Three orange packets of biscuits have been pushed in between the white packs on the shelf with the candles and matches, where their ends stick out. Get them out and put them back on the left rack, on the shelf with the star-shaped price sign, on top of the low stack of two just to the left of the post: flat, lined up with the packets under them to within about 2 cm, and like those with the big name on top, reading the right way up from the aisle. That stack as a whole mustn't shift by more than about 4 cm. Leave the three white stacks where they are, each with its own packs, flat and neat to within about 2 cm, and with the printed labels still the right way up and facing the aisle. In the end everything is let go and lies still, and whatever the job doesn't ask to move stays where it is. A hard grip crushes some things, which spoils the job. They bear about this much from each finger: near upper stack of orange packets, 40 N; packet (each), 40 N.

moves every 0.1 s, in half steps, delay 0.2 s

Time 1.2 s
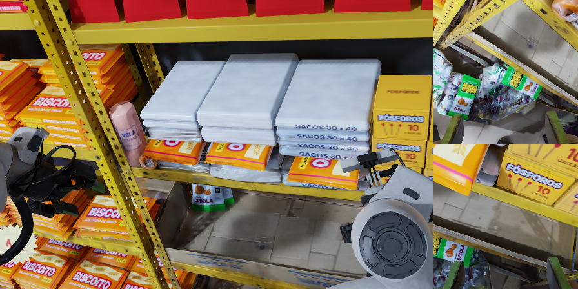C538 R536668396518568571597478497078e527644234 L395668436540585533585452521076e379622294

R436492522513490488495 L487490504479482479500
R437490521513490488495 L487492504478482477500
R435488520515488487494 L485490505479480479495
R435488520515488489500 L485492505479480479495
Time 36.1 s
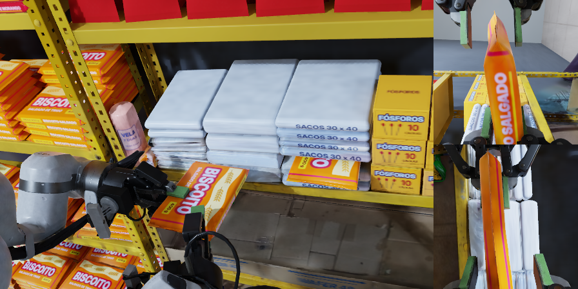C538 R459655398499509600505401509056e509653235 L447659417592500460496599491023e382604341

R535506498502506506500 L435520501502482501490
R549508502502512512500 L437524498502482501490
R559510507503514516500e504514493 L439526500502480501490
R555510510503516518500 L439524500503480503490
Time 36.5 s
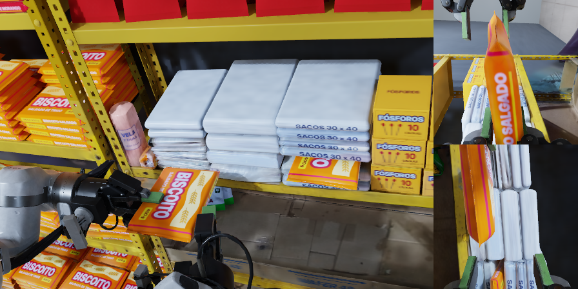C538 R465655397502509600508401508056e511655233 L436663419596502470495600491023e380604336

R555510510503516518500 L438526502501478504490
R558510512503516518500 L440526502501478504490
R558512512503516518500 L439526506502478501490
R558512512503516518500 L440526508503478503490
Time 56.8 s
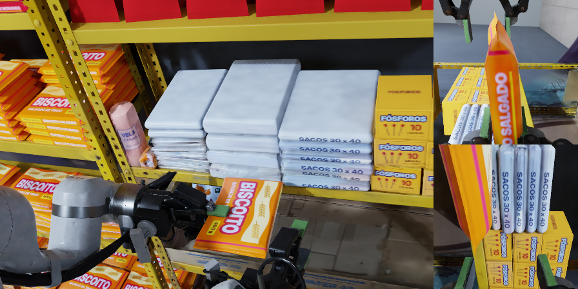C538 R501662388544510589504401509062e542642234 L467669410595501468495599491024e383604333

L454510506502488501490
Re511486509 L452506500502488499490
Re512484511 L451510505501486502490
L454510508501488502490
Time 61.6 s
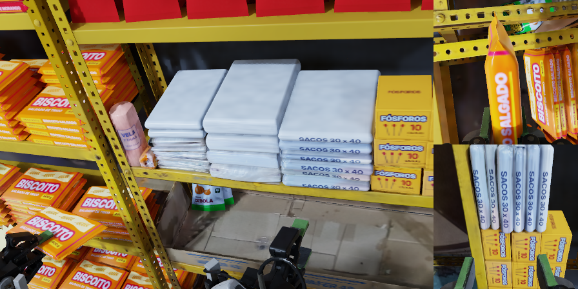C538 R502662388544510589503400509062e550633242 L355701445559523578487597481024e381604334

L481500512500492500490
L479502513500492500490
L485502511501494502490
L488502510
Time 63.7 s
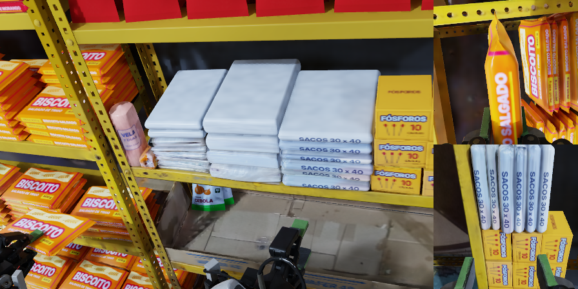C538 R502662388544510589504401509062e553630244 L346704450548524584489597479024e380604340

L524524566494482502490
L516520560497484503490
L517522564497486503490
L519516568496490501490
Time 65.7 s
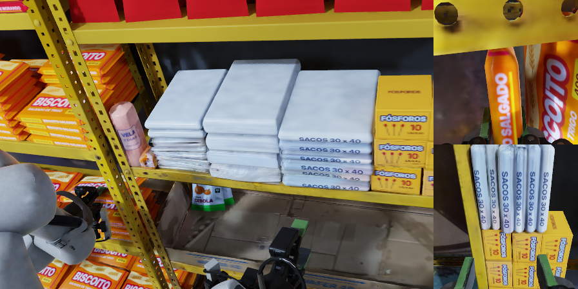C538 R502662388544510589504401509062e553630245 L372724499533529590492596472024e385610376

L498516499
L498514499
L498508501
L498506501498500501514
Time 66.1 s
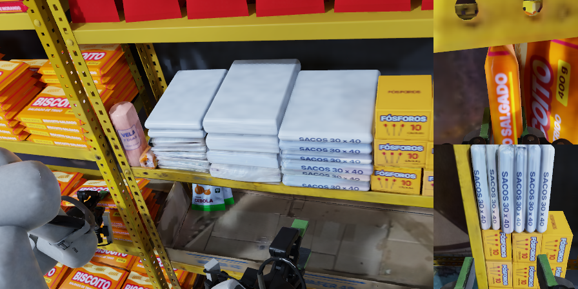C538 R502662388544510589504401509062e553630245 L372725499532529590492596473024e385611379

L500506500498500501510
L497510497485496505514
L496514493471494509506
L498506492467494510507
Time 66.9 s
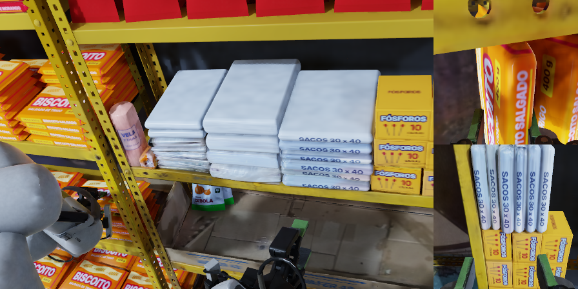C538 R502662388544510589504401509062e553630245 L369728496525551583488586451042e387609374

L478500436
L481478431506512498500
L482458422511522496500
L475442411513528496500
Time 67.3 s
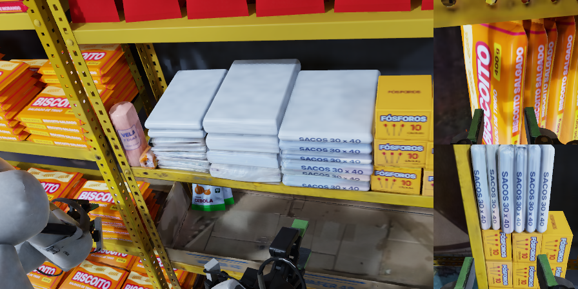C538 R502662388544510589504401509062e553630245 L366727484527549583487587453042e384606364

L479446412511528496500
L484448419511528495500
L481448418513526494500
L488472447508516498500
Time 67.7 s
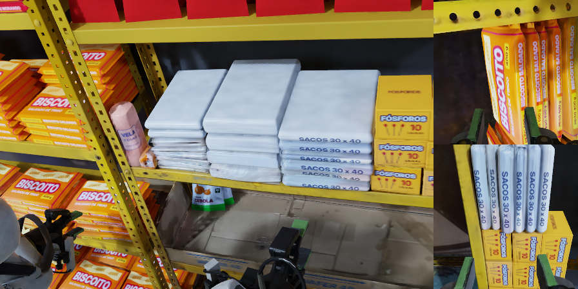C538 R502662388544510589504401509062e553630245 L361715469542540581482592464042e381604350

L499494482
L508510506
L501508504
L498504499
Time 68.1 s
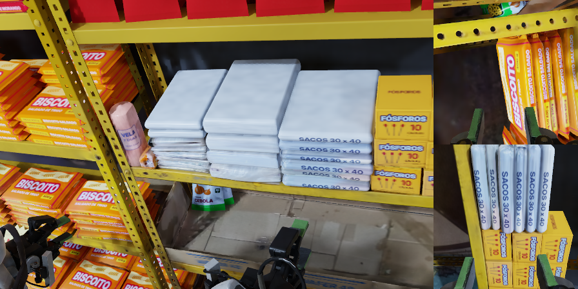C538 R502662388544510589504401509062e553630245 L360710461551536579480593470042e381604342

L499504498
hold
hold
hold
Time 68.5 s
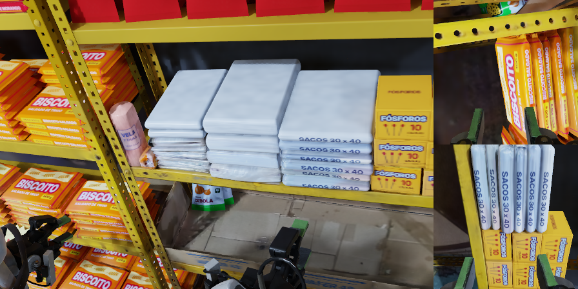C538 R502662388544510589504401509062e553630245 L359710461550536579480593470042e381604343

hold
hold
hold
hold
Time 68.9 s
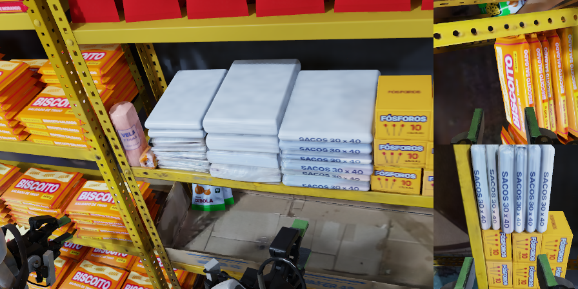C538 R502662388544510589504401509062e553630245 L359710461550536579480593470042e381604343

hold
hold
hold
hold
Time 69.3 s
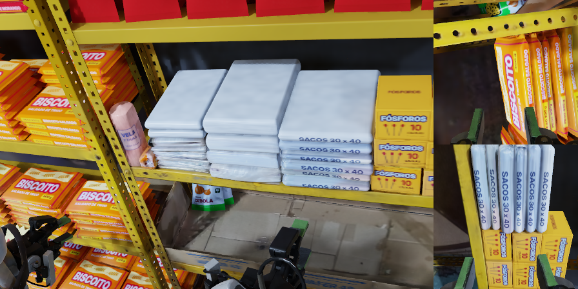C538 R502662388544510589504401509062e553630245 L359710461550536579480593470042e381604343

hold
hold
hold
hold
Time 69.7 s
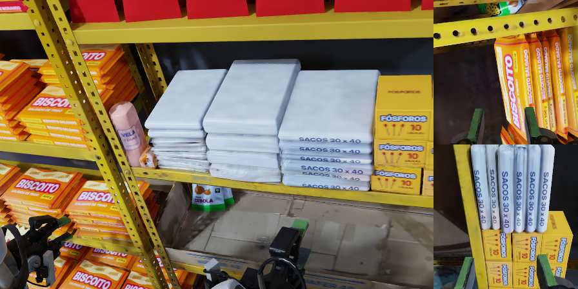C538 R502662388544510589504401509062e553630245 L359710461550536579480593470042e381604343

done
